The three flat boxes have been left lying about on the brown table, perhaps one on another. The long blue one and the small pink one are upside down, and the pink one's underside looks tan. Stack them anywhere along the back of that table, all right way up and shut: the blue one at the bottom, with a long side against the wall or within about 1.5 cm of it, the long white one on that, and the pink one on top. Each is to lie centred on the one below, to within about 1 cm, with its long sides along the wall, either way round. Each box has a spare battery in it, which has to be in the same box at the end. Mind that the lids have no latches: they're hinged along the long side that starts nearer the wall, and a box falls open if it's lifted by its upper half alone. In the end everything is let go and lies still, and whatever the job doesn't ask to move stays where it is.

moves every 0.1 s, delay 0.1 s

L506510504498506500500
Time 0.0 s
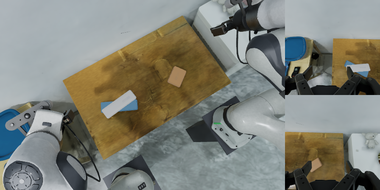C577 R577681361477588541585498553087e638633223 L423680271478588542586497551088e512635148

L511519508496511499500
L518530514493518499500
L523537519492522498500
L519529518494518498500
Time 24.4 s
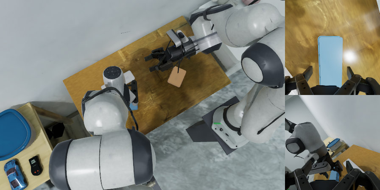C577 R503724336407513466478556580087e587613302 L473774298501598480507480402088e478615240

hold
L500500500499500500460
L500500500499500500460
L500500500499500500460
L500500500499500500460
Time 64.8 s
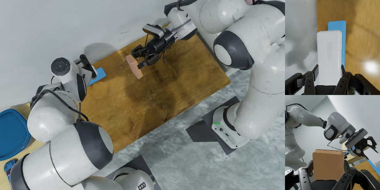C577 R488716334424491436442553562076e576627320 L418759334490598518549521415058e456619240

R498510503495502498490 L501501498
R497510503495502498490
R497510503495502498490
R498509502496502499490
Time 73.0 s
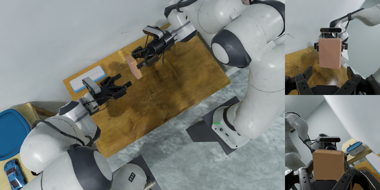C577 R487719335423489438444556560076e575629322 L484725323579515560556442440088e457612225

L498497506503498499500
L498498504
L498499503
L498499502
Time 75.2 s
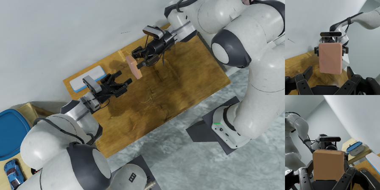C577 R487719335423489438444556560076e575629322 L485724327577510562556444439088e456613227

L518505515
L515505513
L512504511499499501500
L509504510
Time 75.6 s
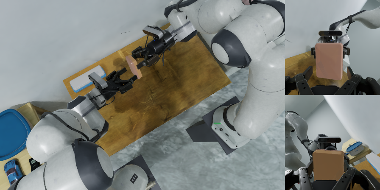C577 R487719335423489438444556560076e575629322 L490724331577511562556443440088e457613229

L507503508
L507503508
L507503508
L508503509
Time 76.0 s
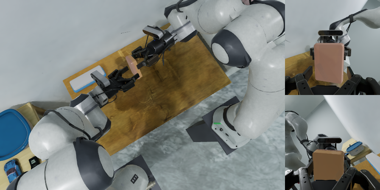C577 R487719335423489438444556560076e575629322 L493725332577511562556443440088e457614230

L507503507
L505503505
L502502504
L501502503
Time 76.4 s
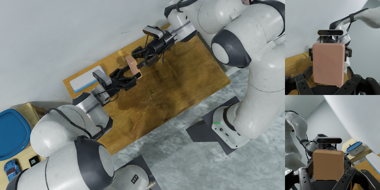C577 R487719335423489438444556560076e575629322 L494725334578511562556442440088e457614231

L501502503
L501501502
hold
hold
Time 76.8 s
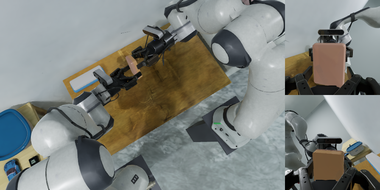C577 R487719335423489438444556560076e575629322 L495726334577512563557443441088e457614231

L498500499
L497500499
L498500499
hold
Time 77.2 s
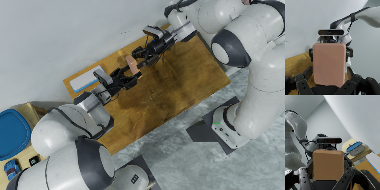C577 R487719335423489438444556560076e575629322 L495726335577512563557443441088e457614231

hold
hold
hold
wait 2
L500500499500500500460
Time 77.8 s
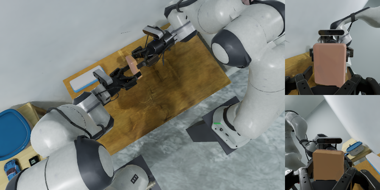C577 R487719335423489438444556560076e575629322 L494726335577512563557443441088e457614231

L500500499500500500460
L500500499500500500460
L501500499500500500460
L500500499500500500460
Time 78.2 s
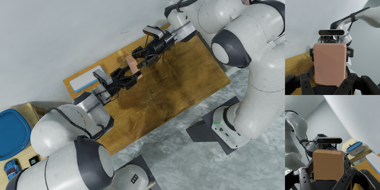C577 R487719335423489438444556560076e575629322 L494726335577512563557443441076e457614231

L500500499500500500460
hold
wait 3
R500500500500500500514
R500500500500500500511
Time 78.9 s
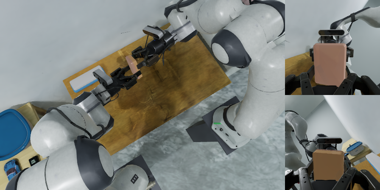C577 R487719335423489438444556560076e575629322 L494726335577512563557443441076e457614231

R500500500500500500511
R500500500500500500509
hold
L499498501
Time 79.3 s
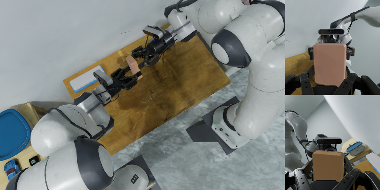C577 R487719335423489438443556560087e575629322 L495726334577512563557443441076e457614231

L499498501
L499498501
L499498501
L499498501
L499498501
R510502509 L487497492
R521503518 L475496483500501502490
R524504520 L473496480
R530503525 L468503479497505510490
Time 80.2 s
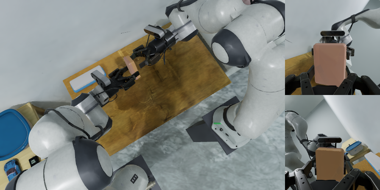C577 R489719337422490438444556561087e575629322 L491726333576511564558444441076e456614230

R533504527 L467508482494508517490
R524504520 L467513488492509522490
R514504514 L466514495491509525490
R505505507499497501500 L466515500490509526490
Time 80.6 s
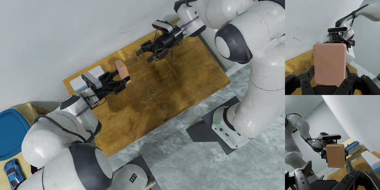C577 R498719343421491440446557562087e578629324 L480728329576524560563452439076e457613227

R501506502499496501500 L466516501490510526490
R500506502499496501500 L466517502490509526490
R500506502499496501500 L466518503491509526490
R500506502499497501500 L466518503491509526490
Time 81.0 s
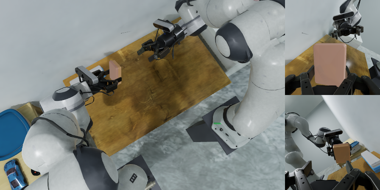C577 R499719344421490439445556562087e579629325 L469733330572547552569465436076e460611225

R500505502 L465518503491508526490
R500503502 L464517504491508526490
R501500502 L463516505491508527490
R501497502 L462516505491507527490
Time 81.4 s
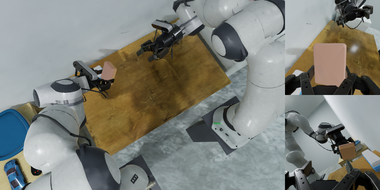C577 R498721344423489437443557560087e577632327 L459739330561567542570479432076e461611226

R501496501 L462516506492507526490
R501497499 L462516507492507526490
R501497498 L462517508493507526490
R500497498 L461518510493507525490
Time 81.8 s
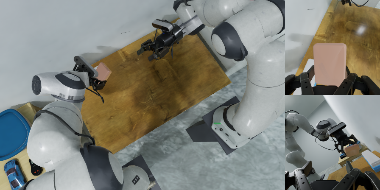C577 R499721345423489437443557560087e577632328 L448743330543584532568493427076e462611227

R500497498 L462520511493507525490
R500497498 L461520512494507525490
R501498499 L463520513494507524490
R501498499 L473515513496505517490
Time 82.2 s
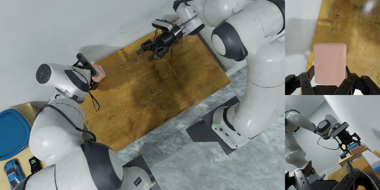C577 R498721345423489437443556560087e578632328 L437748330521595523562505422076e462612229

L476513514497504515490
L477511513498504514490
R501501499 L478510513498503514490
R501502499 L481509513498503513490
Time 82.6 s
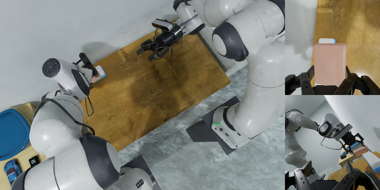C577 R498720345423489437443556560087e578632327 L431751331509598519557511418076e461614232

L487507513499502509490
L490506513500501508490
L489506512500501508490
L488506512500502508490
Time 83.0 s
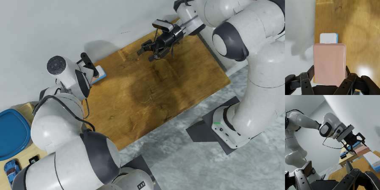C577 R499720344423489437443557560087e578631327 L426753331500599517553514416076e460615234

L488506512500502508490
L488506512500502508490
L490506513500501507490
L493505513500501505490
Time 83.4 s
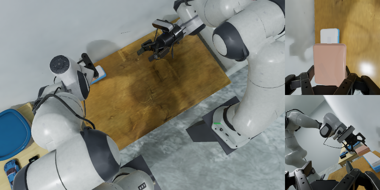C577 R499720344423489437443557560087e578631327 L424754331494599516551516415076e460615235

L496504513501501504490
L497503512501500503490
L497503511501500503490
L497502511501500503490
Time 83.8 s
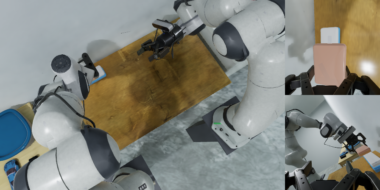C577 R499720344423489437443557560087e578631327 L423754332492599515550517415076e460616236

L498502510
L499502507
L499502504
hold
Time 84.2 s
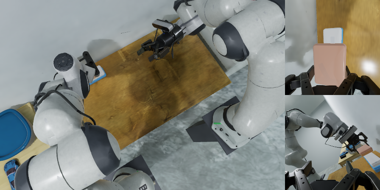C577 R499720344423489437443557560087e578631327 L423755334490598516549519415076e460616238

hold
L499499498
L500498499
L501498499
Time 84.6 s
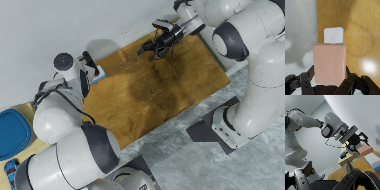C577 R499720344423489437443557560087e578631327 L422755335490598516549519415076e460617239

L501498499
L501498499
L501498499
L501498499
L501498499
L500507501
L500515503501500499490
L500519504
L500523503
L499523502
L498520502
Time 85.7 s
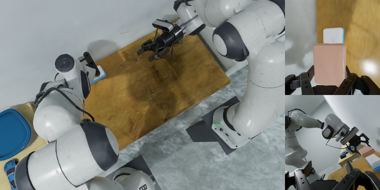C577 R499720344423489437443557560087e578631327 L423758335491598517549519415076e459618240

L497514502
L497509502
L497506503
L497505503
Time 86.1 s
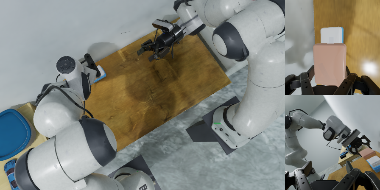C577 R499720344423489437443557560087e578631327 L423762335491598517549519415076e458620242

L497505503
L498505502
L498505502
L499504502
L499503502500500500514
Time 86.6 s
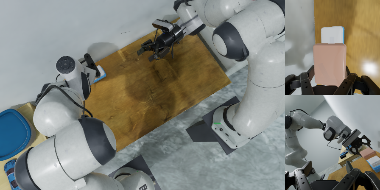C577 R499720344423489437443557560087e578631327 L422762335491598517550519415076e457620243

L500501501500500500513
L501500500500500500512
L501500499499500500510
hold
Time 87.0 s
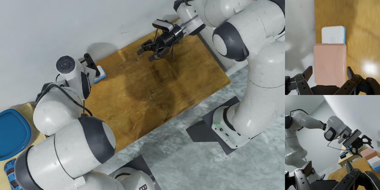C577 R499720344423489437443557560087e578631327 L422763336491598517550519415088e457621243

hold
hold
hold
hold
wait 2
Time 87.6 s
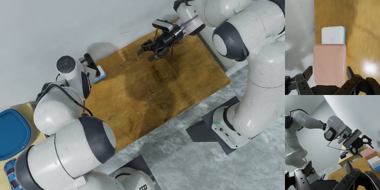C577 R499720344423489437443557560087e578631327 L422763336491598517550519415088e457620243

L502483497
L503466494
L512455488502495499500
L522448482504490497500
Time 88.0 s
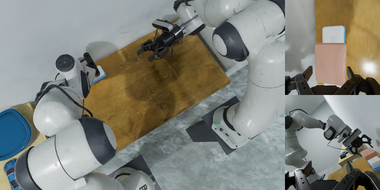C577 R499720344423489437443557560087e578631327 L421760336490598516550518415088e458619242

L533460475505483495500
L540476469506479493500
L542490467507476493500
L542498469508476492500
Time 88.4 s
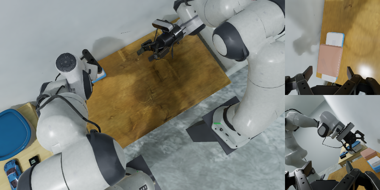C577 R499720344423489437443557560087e578631327 L428749332490598518563520425088e464613233

L541500472508475492500
L540499473508475493500
L538497474509475493500
L537496474509475494500
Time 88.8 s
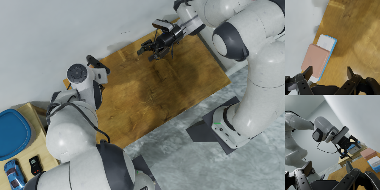C577 R499720344423489437443557560087e578631327 L438751326492597521581519445088e468611228

L534496474509475494500
L532497474509475494500
L527498476509475495500
L524499477509476496500
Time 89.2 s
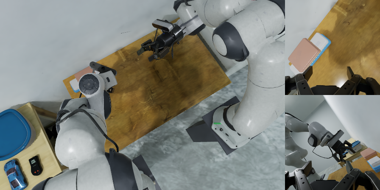C577 R499720344423489437443557560087e578631327 L448752320492596526594516470088e472609225

L518501479510476496500
L513503482510476495500
L504505485511475495500
L498509488512474495500
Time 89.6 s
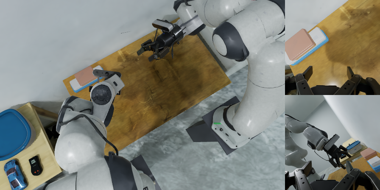C577 R499720344423489437443557560087e578631327 L454754316488594531599515493088e471609223

L494512493511476495500e482508518
L489515498511478495500e481510524
L486520502511478494500e479513530
L485522504510480494500e479514532
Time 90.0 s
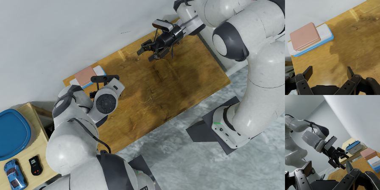C577 R499720344423489437443557560087e578631327 L453754313483592536598514511088e469609224

L476529508511478493500e474518536
L466534511512476494500e467522539
L467532512511479494500e468520534
L465535516511480494500e463523533
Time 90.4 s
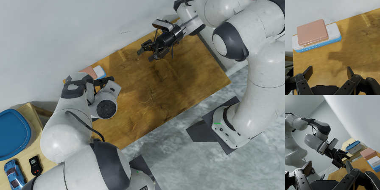C577 R499720344423489437443557560087e578631327 L447759314479589540596510527088e465612230

L469535519510482494500e462524530
L476533518508485494500
L487528513505490494500
L495523510502494495500
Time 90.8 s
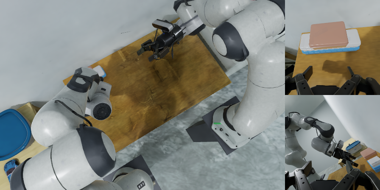C577 R499720344423489437443557560087e578631327 L435767319472585545589505546088e457617238

L501518509501497496500
L504514508501499497500
L506512507501500497500
L507511504500500497500
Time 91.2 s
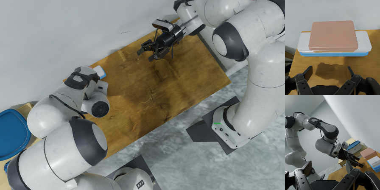C577 R499720344423489437443557560087e578631327 L431772322471584546587503550088e452622242

L507510503500500497500
L507510503499501497500
L506510503499501497500
L507509501499501497500
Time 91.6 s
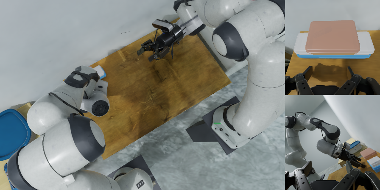C577 R499720344423489437443557560087e578631327 L431775324471584546586502551088e450623244

L508507499499501497500
L508505497499501497500
L509504497499501497500
L509502497499501497500
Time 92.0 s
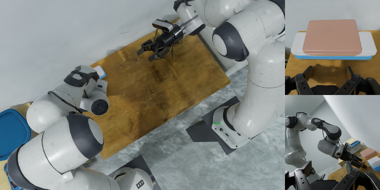C577 R499720344423489437443557560087e578631327 L430776325471584546586502551088e449625245

L509502497499501497500
L509502497
L507502496
L505501496
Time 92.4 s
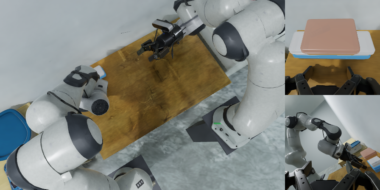C577 R499720344423489437443557560087e578631327 L432776325473585546586500551088e449625245

L502501497
L501500497
L501499498
hold
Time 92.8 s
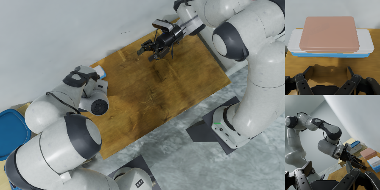C577 R499720344423489437443557560087e578631327 L432777324474585545586499551088e448625245

hold
hold
hold
hold
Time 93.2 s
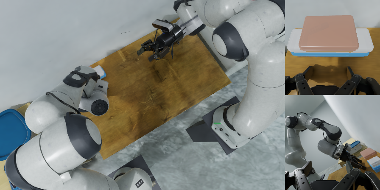C577 R499720344423489437443557560087e578631327 L433777324474585545587500550088e448625245

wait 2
L497499504
L495499507
L492499511
L490499515
L489500517
L489502517
